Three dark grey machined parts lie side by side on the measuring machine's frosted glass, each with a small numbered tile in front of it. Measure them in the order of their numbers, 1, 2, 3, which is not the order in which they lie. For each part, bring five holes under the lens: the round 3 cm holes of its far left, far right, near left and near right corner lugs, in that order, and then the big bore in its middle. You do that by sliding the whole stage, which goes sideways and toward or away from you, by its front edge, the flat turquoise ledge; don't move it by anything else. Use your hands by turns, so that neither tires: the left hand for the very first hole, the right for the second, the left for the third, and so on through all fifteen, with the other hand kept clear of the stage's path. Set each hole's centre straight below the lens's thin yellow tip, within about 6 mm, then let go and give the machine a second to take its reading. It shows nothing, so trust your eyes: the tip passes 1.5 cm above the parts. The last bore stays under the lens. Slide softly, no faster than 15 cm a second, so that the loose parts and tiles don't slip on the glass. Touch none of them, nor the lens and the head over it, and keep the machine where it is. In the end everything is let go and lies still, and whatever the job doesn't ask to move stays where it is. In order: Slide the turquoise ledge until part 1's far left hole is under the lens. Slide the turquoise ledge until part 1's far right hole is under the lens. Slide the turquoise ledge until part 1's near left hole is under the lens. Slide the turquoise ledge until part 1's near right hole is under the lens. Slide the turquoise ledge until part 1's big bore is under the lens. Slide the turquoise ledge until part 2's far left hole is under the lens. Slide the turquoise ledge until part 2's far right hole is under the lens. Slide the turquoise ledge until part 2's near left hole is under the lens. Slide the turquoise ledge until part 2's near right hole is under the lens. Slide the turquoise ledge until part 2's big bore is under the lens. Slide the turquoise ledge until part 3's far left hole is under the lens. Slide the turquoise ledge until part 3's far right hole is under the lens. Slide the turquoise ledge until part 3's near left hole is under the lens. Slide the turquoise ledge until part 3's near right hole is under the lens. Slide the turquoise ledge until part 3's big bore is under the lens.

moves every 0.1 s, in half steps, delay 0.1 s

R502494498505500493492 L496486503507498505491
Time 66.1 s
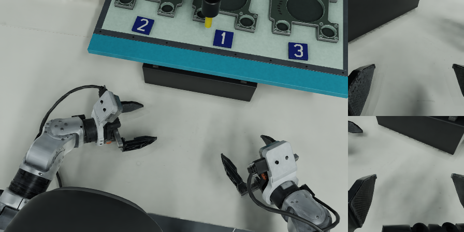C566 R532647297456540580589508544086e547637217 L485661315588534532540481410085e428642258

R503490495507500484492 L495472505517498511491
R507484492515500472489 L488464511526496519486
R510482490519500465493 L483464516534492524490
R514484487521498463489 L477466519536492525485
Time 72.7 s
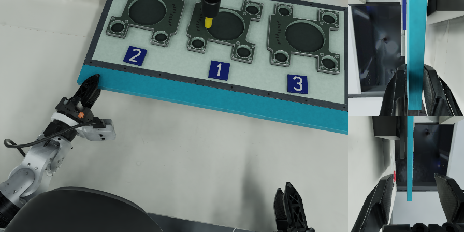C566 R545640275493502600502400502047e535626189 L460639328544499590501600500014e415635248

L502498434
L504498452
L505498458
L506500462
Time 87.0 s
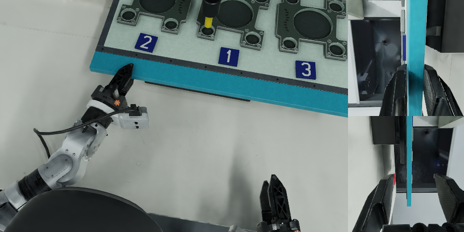C566 R539639279494501600502400502045e536627191 L477639337546500589501600500014e425639261

R507500531 L502498500500502500533
R512502555 L480502500500492500522
R514504568 L472506494498490500500
R511508551 L480502492500494500500
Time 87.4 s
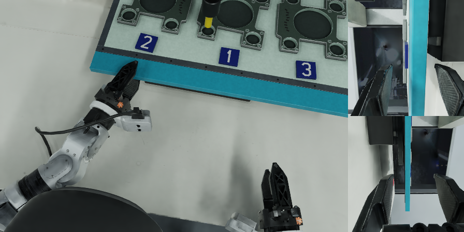C566 R541638287493500600502400500045e539630196 L479638334549500587502600500046e425639261

R513510550 L478500484
R513508563 L473504477
R514504565 L471502478
R514508565 L467498478
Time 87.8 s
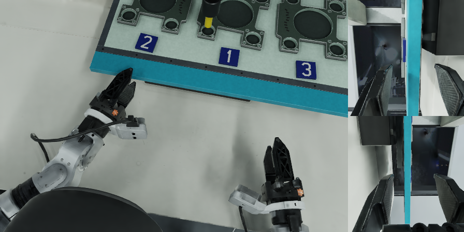C566 R543638298494501600502400501045e543635206 L476639330549500587502600500046e422638257

R515508570 L458498476500498502500
R514504567 L461500478
R516508564 L465498481
R517506570 L465500481500500498500
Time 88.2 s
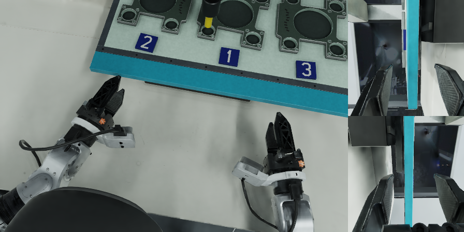C566 R545639309494502600502400502045e545638218 L471638326549499587501600500046e417636252

R514504565 L464502485
R511506553 L469502488500500500500
R508504537 L474500491
R504498530 L476502493500500500500
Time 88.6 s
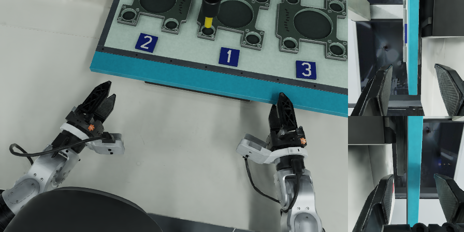C566 R548640319495503600502400503045e547638227 L467638323551499586501600501046e414634249

R502496518502500500491 L478502494
R499492515502500500491 L481506496
R498490511502498500464 L483506497
R498488509504498499469 L486506501
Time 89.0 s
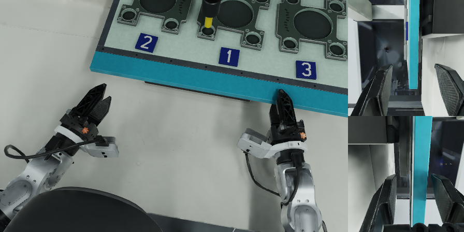C566 R548641320495504600503400504024e547638229 L465638322552498585502600501046e412633248

R497488507504498499483 L488506501
R497496507500500498494 L488508502
R489496508500500498494 L488508502
R479496508500500498493 L490506502
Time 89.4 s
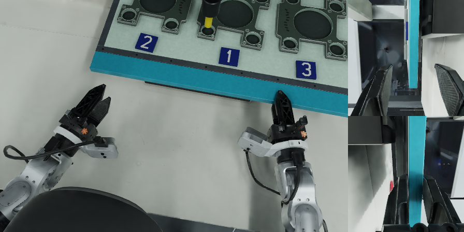C566 R548640321495502600503400503014e546638230 L465638322552498585502600501046e412632247

R461496510 L492506502
R447496511 L494504501
R437496511 L496502501
R433496512
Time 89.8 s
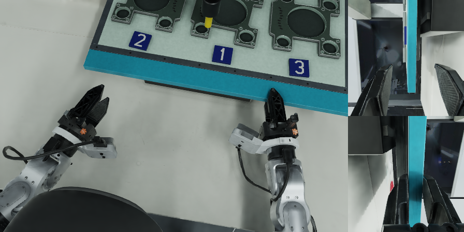C566 R543640322497503600503400503014e544640231 L464638322551499586501600501046e412632247

R431496511
R435496510
R450494506
R456494505502494498490
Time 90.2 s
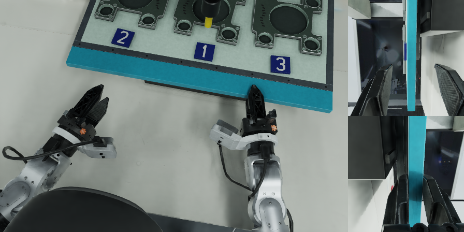C566 R534640324497503600503400503014e540642232 L464638322551499586501600501046e412632247

R458496505502494498490
R460494506502494500490
R462494506502494500490
R464494503502494500490
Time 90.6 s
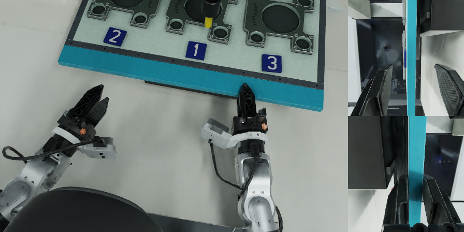C566 R531640324498503600503400503014e538643233 L464638322551499586501600501046e411632247

R466494503
R466494505502494498490
R468494505
R468494503
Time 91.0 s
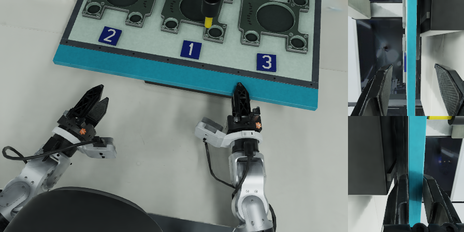C566 R529640325498503600503400503014e537644234 L464638322551499586501600500046e411632247

R470494502502494500490
R474494503502494500490
R478494503502494500490
R480494502502494500490
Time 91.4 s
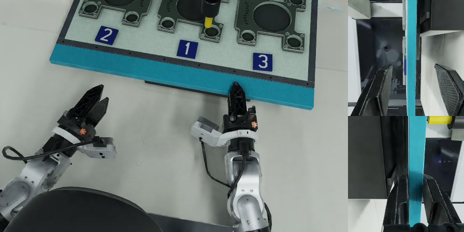C566 R527640325498503600503400503014e536644234 L464638322551499586501600500046e411632247

R480494502502494500490
R480494502502494500490
R482494502
R486494501
R488494501
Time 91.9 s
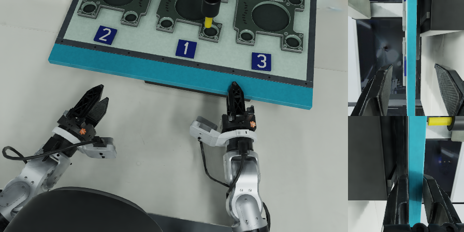C566 R526640325497503600503400503014e536644235 L464638322551499586501600500046e411632247

R490496500
R492496500
R494496499
R496496499
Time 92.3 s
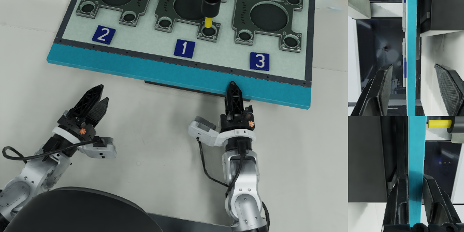C566 R526640325496503600503400503014e536644235 L464638322551499586501600500046e411632247

R498496498
hold
hold
hold
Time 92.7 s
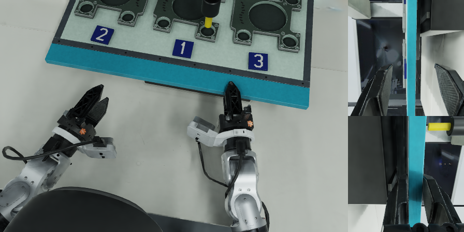C566 R525640325495503600503400503014e535644235 L464638322551499586501600500046e412632247

hold
R502496500
R502498502
R502498502
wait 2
R502498502500502500533 L503500516
R502498502500502500533 L507500531
R508504490498504500524 L511500553
R518514480494508499505 L513506563
